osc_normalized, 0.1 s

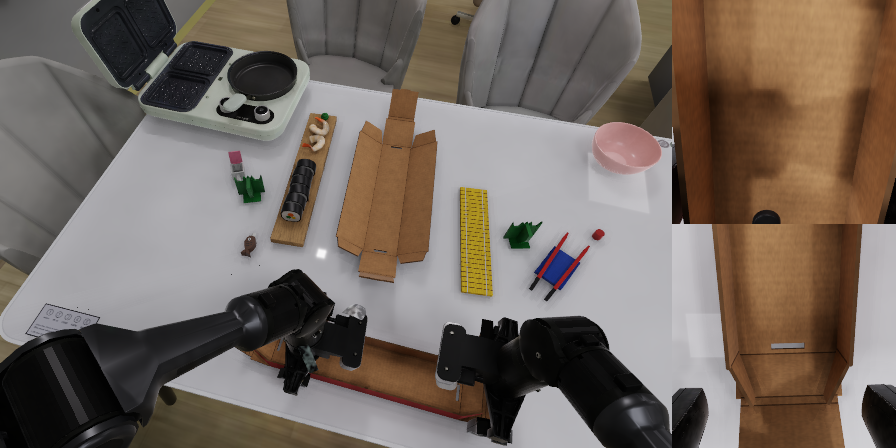R 279 -173 65, 1 10 -99, 100 -5 1, 82. L 294 85 14, 1 -1 -100, -100 5 -1, 79. Camera 105 -3 695, 54 12 -83, 22 -97 0

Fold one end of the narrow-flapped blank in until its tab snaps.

[0.001, -0.004, -0.036, -0.023, 0.006, 0.001, -1.00, 0.000, 0.000, 0.000, 0.000, 0.000, 0.000, -0.79]
